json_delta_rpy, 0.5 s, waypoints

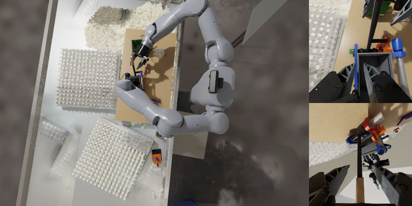R 507 -129 203, 43 88 -20, -80 48 35, 60. L 525 -22 160, 7 -36 -93, -98 -18 0, 19. Camera 334 175 1167, 1 -7 -100, -99 -10 0

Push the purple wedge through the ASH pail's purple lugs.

{"right": {"position": {"x": 2.8, "y": -1.8, "z": 3.6}, "rotation": {"roll": 0.0, "pitch": -0.5, "yaw": -0.2}, "grip": 0.75}, "left": {"grip": 0.24}}
